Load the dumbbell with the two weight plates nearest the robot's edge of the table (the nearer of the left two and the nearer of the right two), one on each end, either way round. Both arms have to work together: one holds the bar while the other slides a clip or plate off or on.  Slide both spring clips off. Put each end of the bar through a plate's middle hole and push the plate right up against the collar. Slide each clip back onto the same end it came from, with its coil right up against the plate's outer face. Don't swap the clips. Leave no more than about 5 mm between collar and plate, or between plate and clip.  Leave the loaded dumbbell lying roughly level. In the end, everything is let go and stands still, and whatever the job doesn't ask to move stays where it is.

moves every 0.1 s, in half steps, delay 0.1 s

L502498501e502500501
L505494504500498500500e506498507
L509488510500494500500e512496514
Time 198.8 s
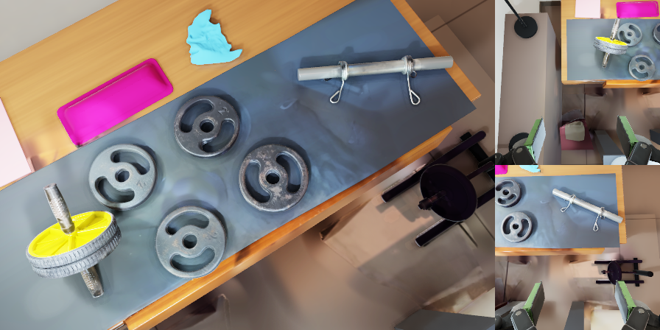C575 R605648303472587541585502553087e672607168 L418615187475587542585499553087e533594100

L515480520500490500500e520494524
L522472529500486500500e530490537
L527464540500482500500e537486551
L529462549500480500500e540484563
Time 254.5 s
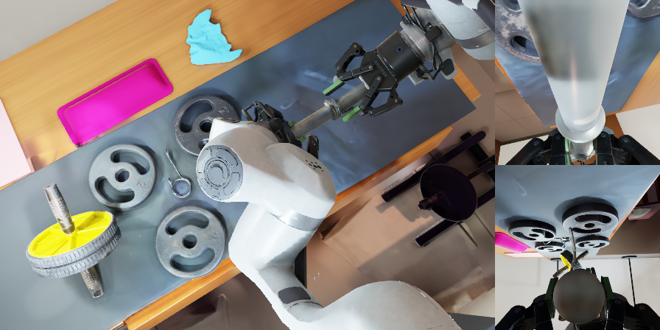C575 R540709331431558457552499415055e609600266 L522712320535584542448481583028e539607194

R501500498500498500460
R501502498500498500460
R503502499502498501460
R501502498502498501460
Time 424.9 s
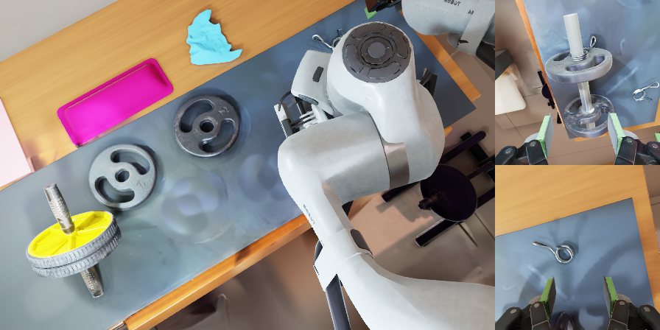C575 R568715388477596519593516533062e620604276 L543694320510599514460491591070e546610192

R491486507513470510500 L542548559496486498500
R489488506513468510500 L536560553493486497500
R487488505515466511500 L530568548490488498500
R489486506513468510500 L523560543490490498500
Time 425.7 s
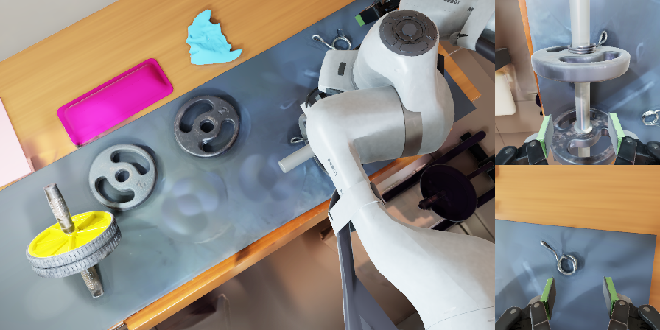C575 R563722391464590522574514566062e625609281 L551714327503600504449498586070e548629205

R474506495520452513500 L518572529502500490500
R476504494520454513500 L518564529505500489500
R482492497517466512500e549514517 L517544531507500488500
R485490496514468513500 L516534533508500486500
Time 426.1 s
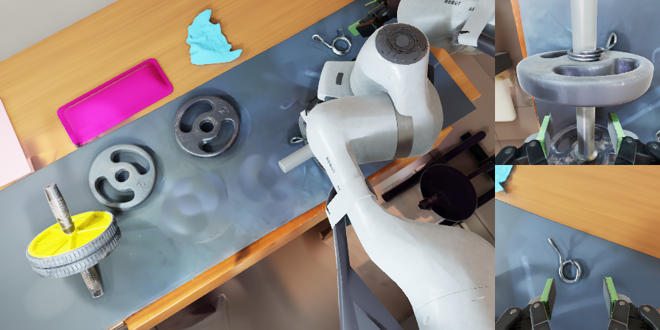C575 R559728390454586521556509582062e630613286 L551727327501600500449500586070e548636208

R486488492515470511500 L514528532508500486500
R487488490514468508500 L514524532508500486500
R492482492512476507500 L514516532508500486500
R492482492511478505500 L514510532510500487500
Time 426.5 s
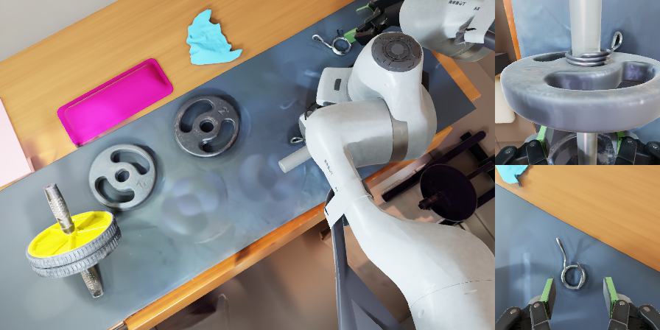C575 R557732389448583520544507590062e635618289 L552733327501600500449501586070e548639210

R493478495511480505500 L514504532510500487500
R494478493511480505500 L515502530510500487500
R494480493511478505500 L513502530508500486500
R496480494511478505500 L513502530508500486500
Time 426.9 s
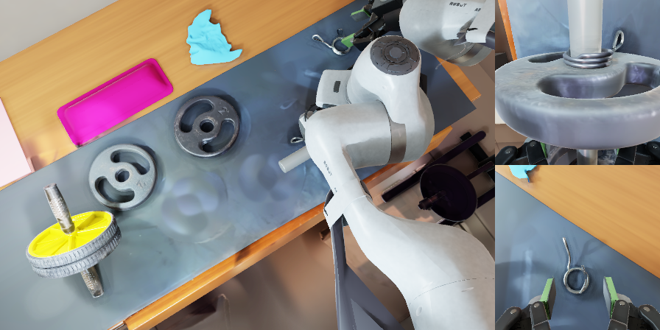C575 R555734387444581518536504593062e637620291 L552735327501600500449500586070e548641210

R498480495509480504500 L513502530508500486500
R501476498507486503500 L513498530510500487500
R502470501506490502500 L513496530510500487500
R503466503506492501500 L513494530510500487500
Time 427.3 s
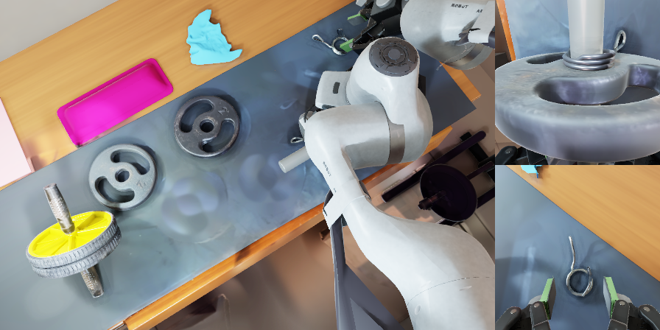C575 R554736386442580517530502595062e639622292 L552736327501600500449500586070e547642210

R503462503506492501500 L513492530507500488500
R503462503504494500500 L512492527507500488500
R503464503504494502500 L509494524507500490500
R506468502 L504496517505502493500
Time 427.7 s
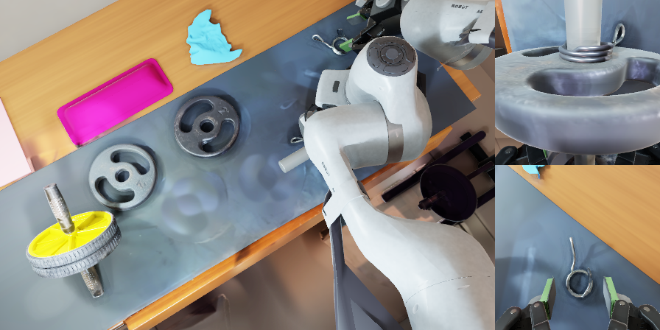C575 R553736386442579517528501596062e640622292 L553736329504600502448500585070e547642211

R507476499 L502498510
R507484494
R504492491
R501498487
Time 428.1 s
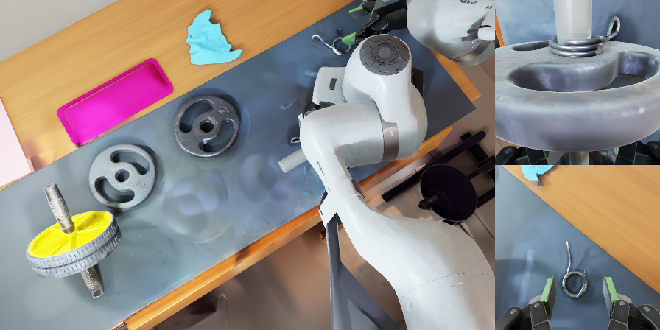C575 R554732388440578518528499596062e642622292 L553735331507600504448500585070e546642211

R500500489
R501502492
R502504494
R503502499
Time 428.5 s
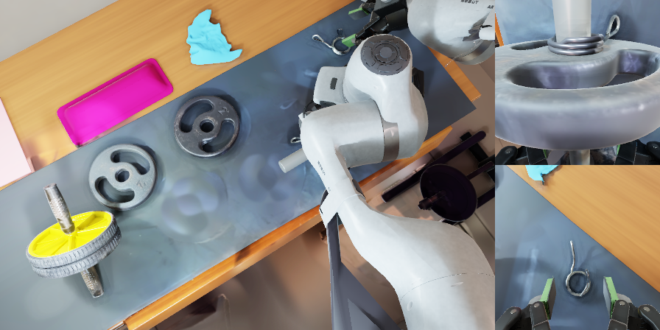C575 R554732387440579516526500596062e642621291 L554735331507600504449500586070e546642211

R504502502
R503502503
hold
hold
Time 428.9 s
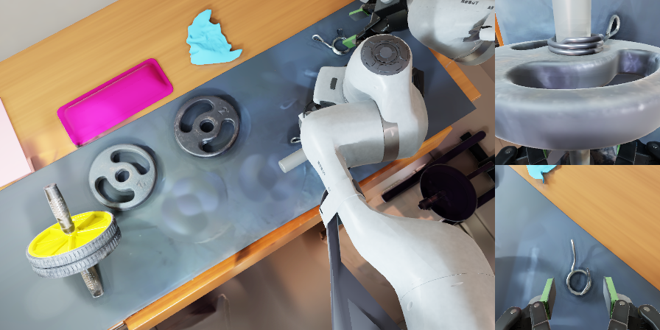C575 R554732386441579516526500596062e642621291 L554735331507600504449500586070e546642211

hold
hold
hold
L499500497500500500460
L499500497500500500460
